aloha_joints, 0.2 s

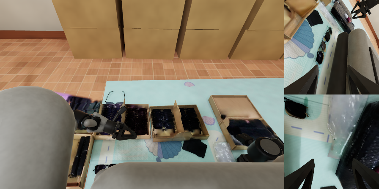R joints 44 48 22 -142 -56 88 -97, 241 -378 151, -4 4 -100, 23 -97 -5, 56. L joints -10 52 -37 -95 43 29 -66, 371 93 182, -16 -93 -34, -62 -18 76, 42. Torso joints 49. Base. Camera 64 60 771, 69 -1 -72, 0 -100 1
[-0.179, 0.914, -0.638, -1.661, 0.757, 0.505, -1.147, 0.46, 0.761, 0.839, 0.384, -2.475, -0.970, 1.528, -1.693, 0.63, 0.049, 0.000, 0.000, 0.000]

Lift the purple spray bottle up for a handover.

[-0.171, 0.895, -0.626, -1.651, 0.793, 0.518, -1.147, 0.48, 0.798, 0.829, 0.476, -2.457, -0.887, 1.528, -1.640, 0.64, 0.049, 0.000, 0.000, -0.001]
